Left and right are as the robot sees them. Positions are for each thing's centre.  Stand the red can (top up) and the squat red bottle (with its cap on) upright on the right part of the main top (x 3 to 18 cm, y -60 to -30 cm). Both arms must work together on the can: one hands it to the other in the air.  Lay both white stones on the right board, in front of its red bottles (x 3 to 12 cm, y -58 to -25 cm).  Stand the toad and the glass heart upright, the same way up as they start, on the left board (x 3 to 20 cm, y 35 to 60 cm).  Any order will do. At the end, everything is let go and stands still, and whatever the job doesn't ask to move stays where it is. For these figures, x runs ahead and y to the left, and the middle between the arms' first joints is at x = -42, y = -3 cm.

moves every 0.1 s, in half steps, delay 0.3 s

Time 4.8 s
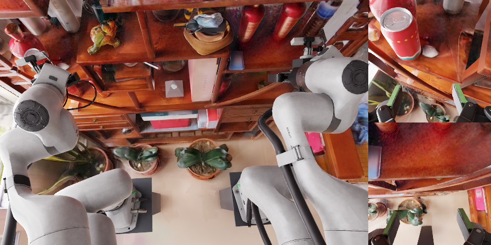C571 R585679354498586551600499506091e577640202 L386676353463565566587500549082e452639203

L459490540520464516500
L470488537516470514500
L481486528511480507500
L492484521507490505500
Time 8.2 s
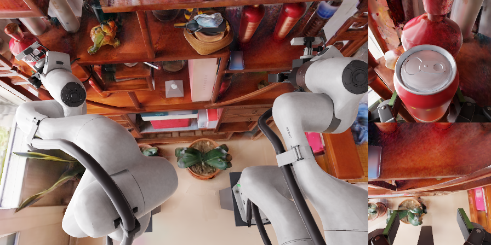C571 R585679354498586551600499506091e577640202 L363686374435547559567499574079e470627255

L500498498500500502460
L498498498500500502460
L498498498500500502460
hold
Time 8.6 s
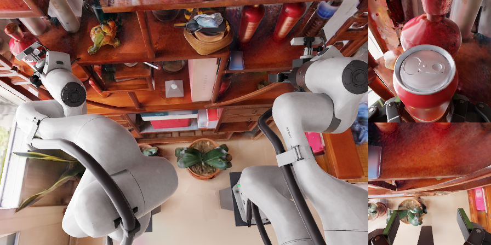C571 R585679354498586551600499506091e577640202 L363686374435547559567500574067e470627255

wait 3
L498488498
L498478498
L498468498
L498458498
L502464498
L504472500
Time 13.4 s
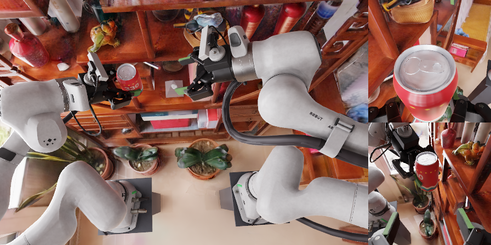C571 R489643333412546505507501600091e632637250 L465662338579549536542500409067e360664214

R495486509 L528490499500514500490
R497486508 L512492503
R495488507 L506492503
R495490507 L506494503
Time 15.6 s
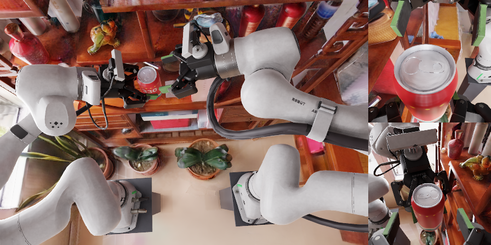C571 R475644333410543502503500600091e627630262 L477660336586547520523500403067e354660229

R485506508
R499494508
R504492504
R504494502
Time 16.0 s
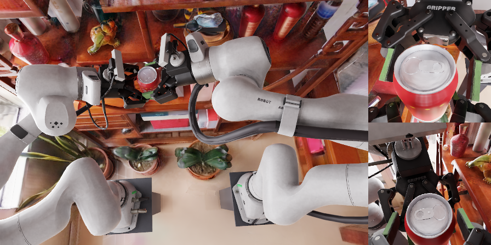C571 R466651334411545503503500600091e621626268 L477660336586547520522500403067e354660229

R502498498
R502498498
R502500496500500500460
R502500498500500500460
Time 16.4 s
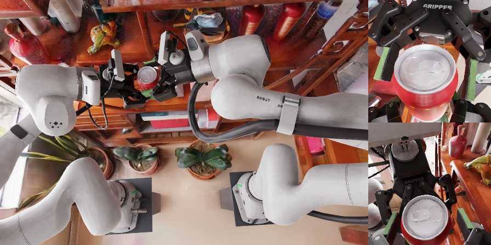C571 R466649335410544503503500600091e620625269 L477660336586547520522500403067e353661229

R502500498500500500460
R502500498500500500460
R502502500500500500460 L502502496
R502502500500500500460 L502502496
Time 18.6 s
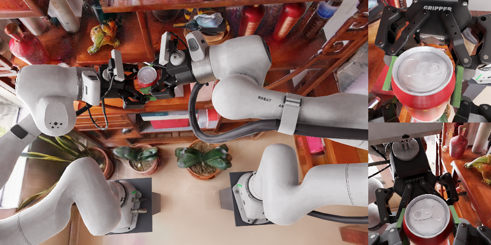C571 R467651335410544503503500600067e621626269 L478659335586546519522500402083e353661230

R496490496 L493508509
R496490496 L493506509
R496490498 L493506507
R496490498 L495506507
R496490498 L495504505
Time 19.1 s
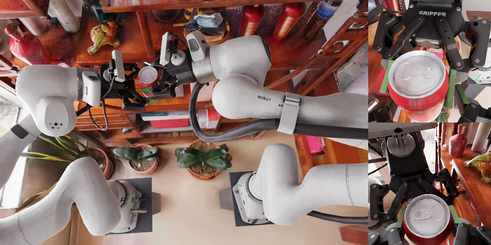C571 R467651335410544503503500600067e621626269 L478659335587546519522500402086e353661230

R498492500 L498504504
R518484498 L478492497
R541474497 L459480491
R583450494 L426456475502506502500
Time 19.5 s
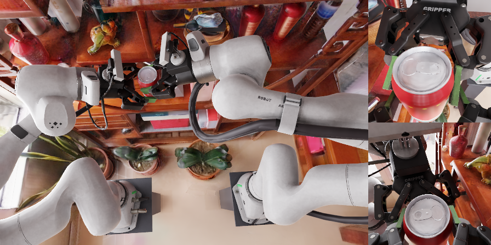C571 R466650334410544503503499600067e621626268 L477660335587546520522499403086e353662229

R620432490 L398434458502512502500
R659466498498504496490 L372426471504496500500
R684508509498510496490 L356430491504476500500
R685564517497516494490 L367456519504456500500e564518381
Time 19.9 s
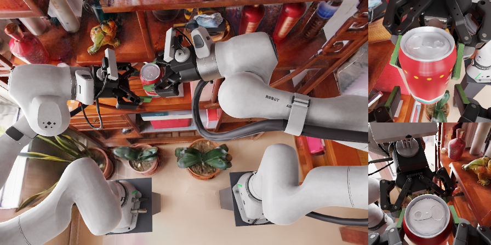C571 R473644335410543503503499600067e625629263 L470657334586547519522498402086e354664224

R675608518497520492490 L381478535500442502500e587498375
R663630517497520494490 L400496543500436504500
R653636516497518494490 L418502549498434502500
R647634515498514496490 L429508554500436500500
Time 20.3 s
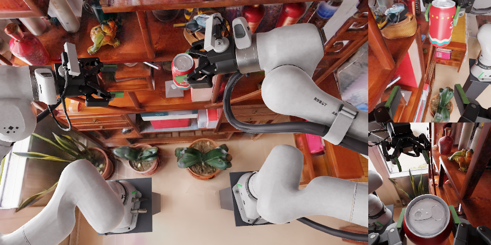C571 R498644340411544511511499599067e633639247 L449648337583545534538500408086e360669212

R645630513500512498490 L433510559500436500500
R643628513502512498490 L433512559500438500500e599456443
R642626510502512500490 L431510558500436500500
R640624506502514500490 L429512556502436500500
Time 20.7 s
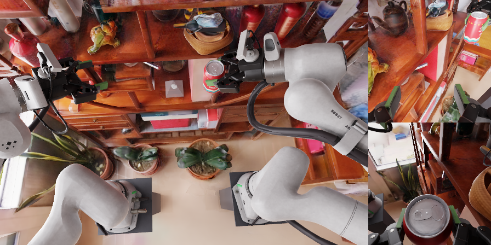C571 R521662346414547520523501597067e636649232 L435648344567544559566500425086e373667197

R638622506504514502490 L427512556502434500500
R634622504504516504490 L425514554502436500500
R633622501504516504490 L425514554502436500500
R629620499504518504490 L423514554504436500495
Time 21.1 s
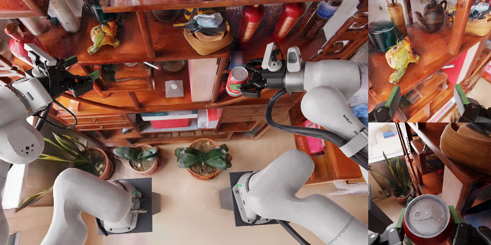C571 R544679352417547529533501594067e632656219 L425649351546542578586499449086e388661190

R627622497505522505490 L421514553504436500495
R627624497504526504490 L420516551506436501494
R627628497504530504490 L418516551506436503500
R627632499506536503490 L416516549506436503500
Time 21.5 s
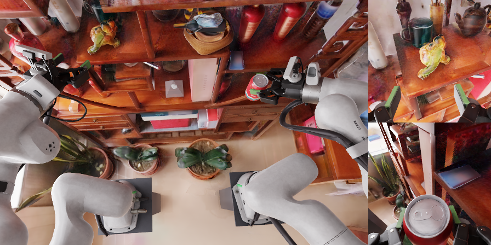C571 R567696355420544540545501589067e626660210 L413650358520539590598499479081e405652189

R625634500506540503490 L414516548506436503500
R622636510504544500490 L412518550508436503500
R617638520504548498490 L410518550510436501500
R600630540500554496490 L408520550512436501500
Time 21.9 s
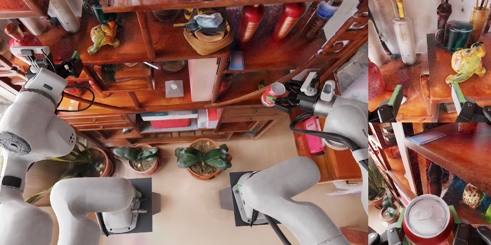C571 R589713356427540556561501579067e622661205 L401652364490535593599500510080e427640196

R584622558498556496490 L406518549514438504500
R552604569496556496490 L403512551513440506495
R530592574496554496490 L401506553513440506495
R512578572496552498490 L403500555513442506500
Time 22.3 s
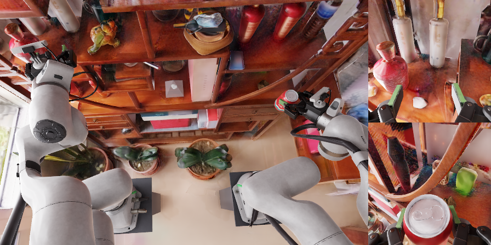C571 R611732361448540576583501556067e625663208 L387656369460530586591501542080e453631215

R502566569498552500490 L405496555513442508500
R487566575502538502490 L422492547511450507500
R478568582503526506490 L437490539511458507500
R475554580505512509490 L467488524507472505500
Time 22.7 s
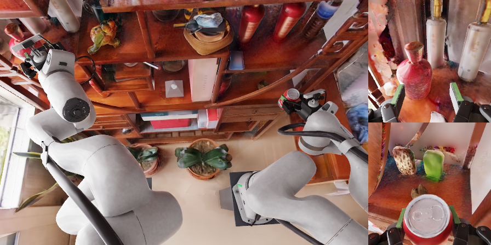C571 R619746371475546585596498529067e640669222 L372659375434524571574501567075e475633243

R477538576505506507490 L490488515504484504500
R482520566507502505490 L505488509502492502500
R486508555506502503490 L509490505
R488514535 L507494505
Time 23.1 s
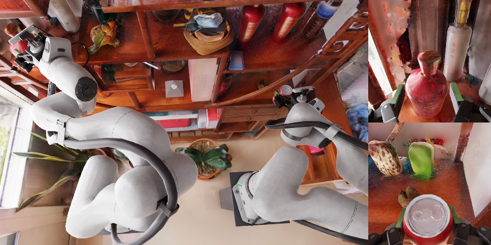C571 R616756382483546587598499520067e652680240 L363659379423520560562501579075e485640262

R490522519 L507496507
R489518507 L507496507
R490510503 L505496505
R490502503506498499490
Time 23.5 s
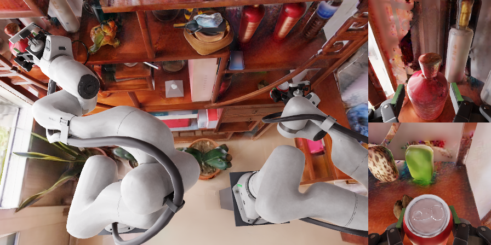C571 R616759388483546587598501519067e655686247 L364658379422519560561501579075e487642263

R488502501504498496490
R488502501504498496490 L496500500
R488502499504498496490 L496500500
R488502499504498496516
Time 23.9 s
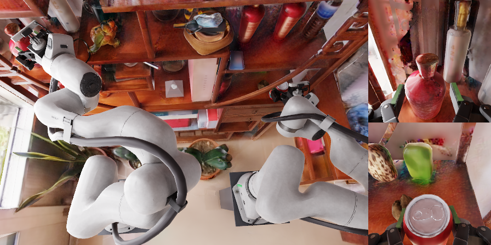C571 R616760389483545587598502518067e656688248 L365658379422519559560500580075e487644263

R490502499504498498516
R490502497502498498516
R494502497500500500509
hold
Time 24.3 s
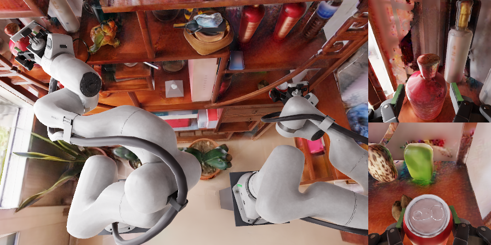C571 R615760389483544588598500519073e656690248 L364658379421519559560501580075e488644263

R500498496
R500498496
R500498496
hold
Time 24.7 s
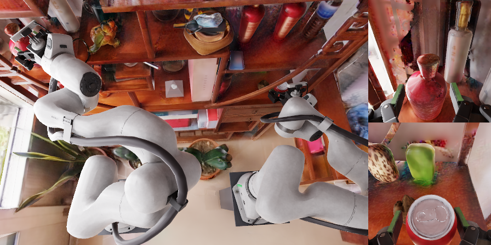C571 R614760389483543588598500519083e656692248 L364658379421519559560501580075e488644263

hold
hold
hold
hold
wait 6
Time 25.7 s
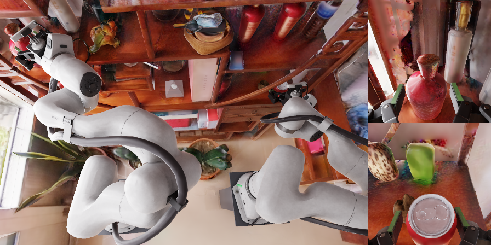C571 R614760388483544588598499519083e656691248 L364658379421519559560501580075e488644263

hold
hold
hold
hold
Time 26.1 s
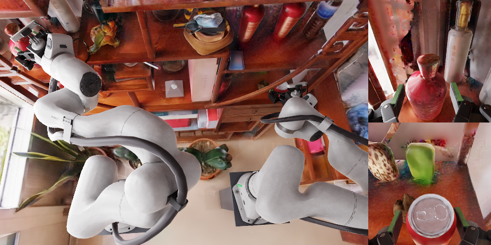C571 R614760388483544588598500519083e656691248 L364658379421519559560500580075e488644263

hold
R502496480 L490500513
R505490458 L481500526
R513480427 L465502538
R517472405 L450502547
R525460390500486498500 L440502551
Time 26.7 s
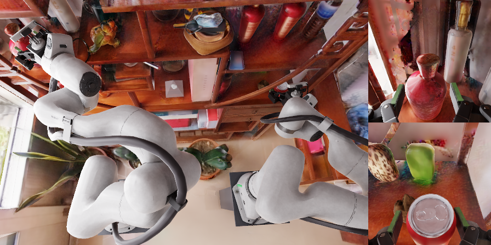C571 R615759387483544588598500518083e655689245 L364658380422519559560500580075e486643265

R534450383498474496500 L435502553
R538446378497468494500 L438502547
R541450370493466491500 L441502539
R532464383491470491500 L459502527
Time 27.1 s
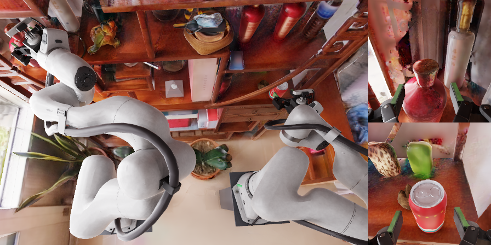C571 R618754375480543588598503521083e646681229 L358659386421519559560500580075e482640272

R521474402491472491500 L476502517
R509486441495480493500 L491502511
R501494472497488494500 L499500508
R496498496498492496500 L499500506498502504460
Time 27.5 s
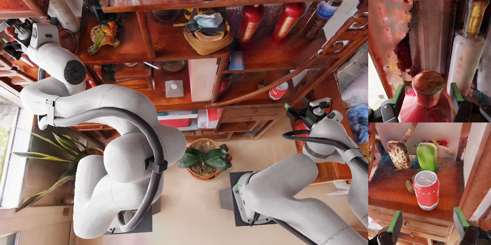C571 R625747358469545584594502534083e629666209 L350659390421519559560499580075e477637279

R496496504500494496500 L500502504498500504460
R499496506502494496500 L498502504498500504460
R501496506502494496500 L496500502498500502460
R504496504 L496498500500500502460
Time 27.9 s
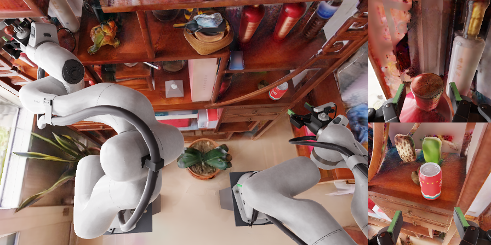C571 R625746353467547582593501537083e622661205 L351659390422519559560499580061e475636280

R505496505 L496498500500500502460
R507498505 L496498500500500500460
R507498505 L496498498500500500460
R505498505
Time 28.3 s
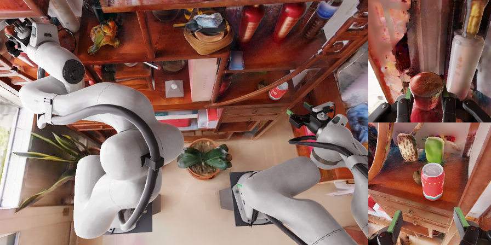C571 R625746354465548581592500539083e622661205 L351659391422519559560500580043e475636280

R502498502
hold
hold
L498488498
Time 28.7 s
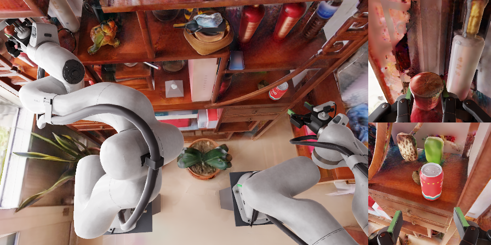C571 R626746354465548581592499540083e622661205 L350659391422519559560500580043e475636281

L498478498
L500468498
L500458498
L504458500
L508458503
L511458505
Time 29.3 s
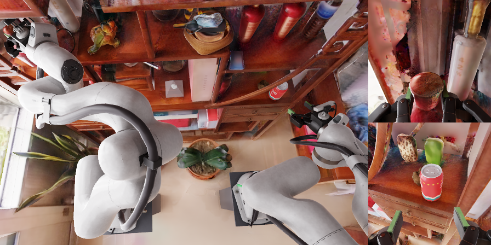C571 R625746354465547581592499540083e622662205 L349659390422520559560500580043e474635280

L513458506
L513458506
L511460505
L510468503
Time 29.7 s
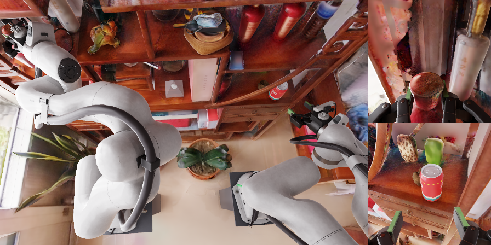C571 R625746354465547581592500540083e622662205 L349659390422521559560501580043e474634279

L504482500
L500494498
L498500496
L498502496
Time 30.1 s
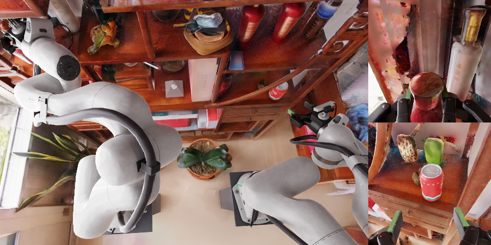C571 R626746354465547581592500540083e622662205 L350654391423520560561500579043e474634278

L496502496
L496502496
L496502496
L496504496
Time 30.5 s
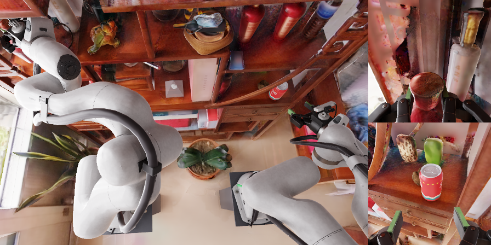C571 R626746354465547581592500539083e622662205 L351654391422519560561500579043e475634278

L496504496
L498504498
hold
hold
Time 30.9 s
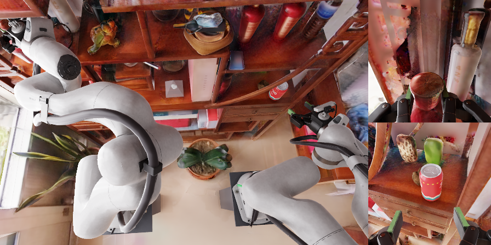C571 R626746354465547581592500539083e622662205 L350654391422519559561500580043e475634278

hold
hold
hold
hold
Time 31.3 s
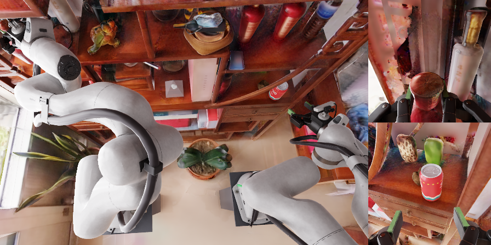C571 R625746354465547581592500540083e622662205 L350654390422519559560500580043e475635278

hold
L516496486504504504490
L533494472507508509490
L561490445509514511490
L583486423511520511490
L587480411507518507490
L583478411502516504490
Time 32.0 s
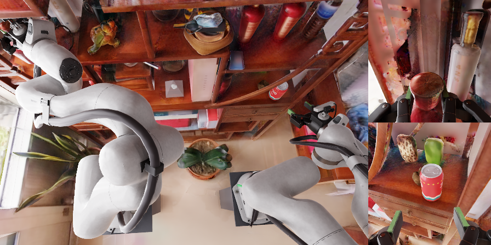C571 R625746354465547581592500540083e622662205 L353653389423515562562500578043e476635274

L575478412498512502490
L570476414496510502490
L580480403492502499490
L593482392490498497490
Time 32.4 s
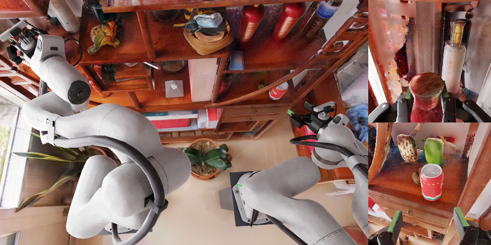C571 R625746354465547581592500540083e622662205 L364648377427510568568498573043e480636258

L614490382489492495490
L627496374489488495490
L641506379491488495490
L644514386492490497490
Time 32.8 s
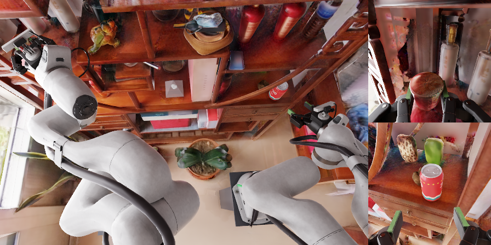C571 R625746354465547581592500540083e622662205 L376645366429514569569498572043e486648236

L645526410496494498490
L644538436498500500490
L640546460498504502490e439612400
L636548477498508502490e430566409
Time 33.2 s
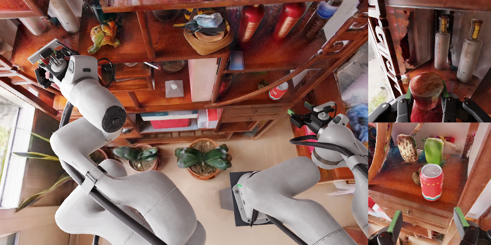C571 R625746354465547581592500540083e622662205 L400645353428519567568500573043e490676214

L636548488498510500490
L639548496498512500490
L641548498498514502490e431488438
L639544498498514504490e434474444
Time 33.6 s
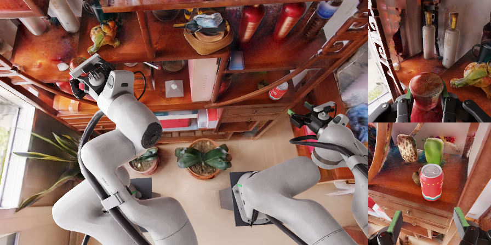C571 R625746354465547581592500540083e622662205 L424650349432518571572499569043e483693200

L639546498498518504490
L639554502494520501490
L636558504494522501490e446438464
L634560506494524501490e453430472
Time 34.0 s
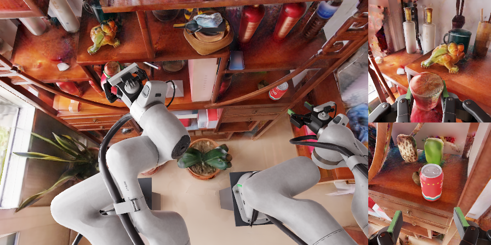C571 R625746354465547581592500540083e622662205 L448656349440515578579498561043e474695192

L636562506494526501490
L640562508494530501490
L638562510496532504490
L638560510498534504490e482434498
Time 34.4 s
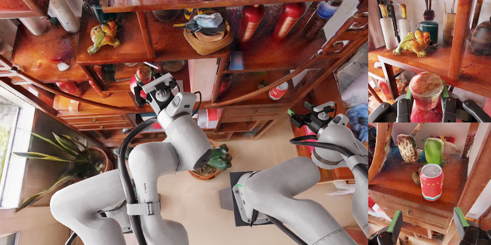C571 R625746354465547581592500540083e622662205 L471663349451515586587498549043e468692187

L636562510498536502490e490436503
L634564508498536502490
L632568507496538502490
L632568507496538502490
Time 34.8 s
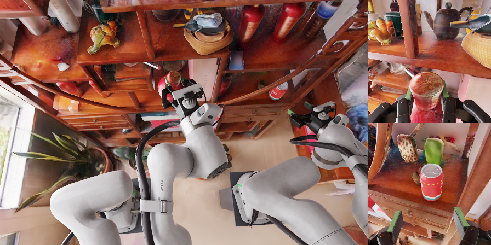C571 R625746354465547581592500540083e622662205 L494672351468513594595499532043e466687186

L630566509498540502490
L627566513498540502490
L627566515498540500490
L627566515496540500490
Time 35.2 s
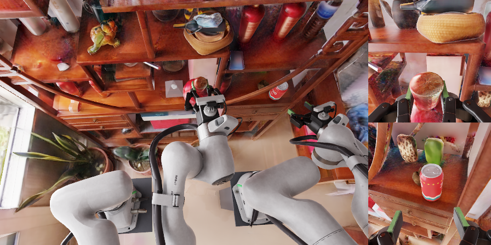C571 R625746354465547581592500540083e622662205 L517683350489513599599500511043e468683188

L627566517496540498490
L629564517496542498490
L626562523496542498490
L626558525496542496490
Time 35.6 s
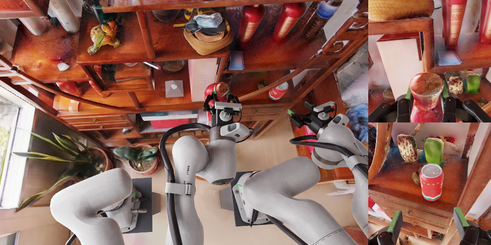C571 R625746354465547581592500540083e622662205 L538695352512512598599502487043e475683194

L604540524496534496490
L582522520496526496490
L549496510498514496490
L526478501501508494490
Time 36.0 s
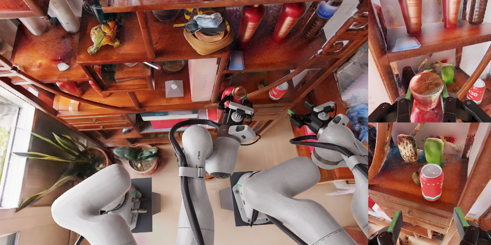C571 R625746354465547581592500540083e622662205 L558709355534514593594503465043e485685203

L511468493
L503464490
L499464492
L497464492
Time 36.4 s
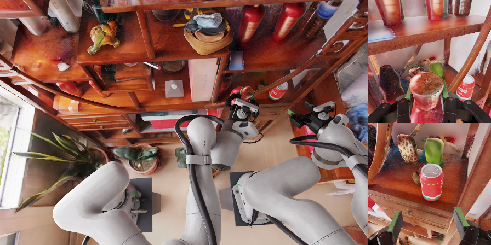C571 R625746354465547581592500540083e622662205 L564713357540515590591502459043e490686210

L497466494
L495472493
L493484495
L490496497
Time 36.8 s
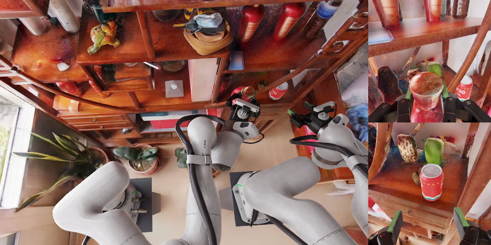C571 R625746354465547581592499540083e622662205 L565711357541514590591501459043e490686209

L492504499
L494506499
L498506500
L500506500
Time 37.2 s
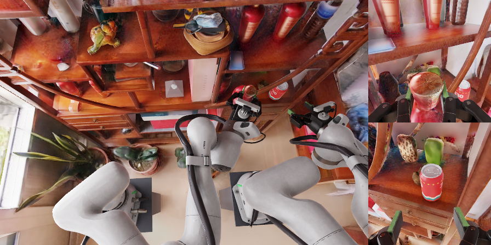C571 R625746354465547581592499540083e622662205 L564708356541512590591500459043e490685209

L502504500
L502504500
hold
hold
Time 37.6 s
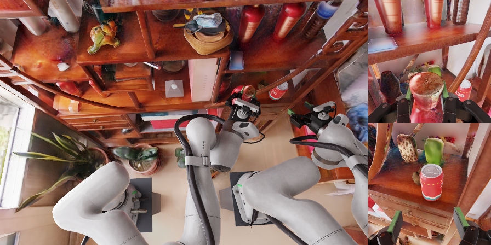C571 R625746354465547581592499540083e622662205 L564708356541513590591500459043e489685208

hold
hold
hold
L502504516
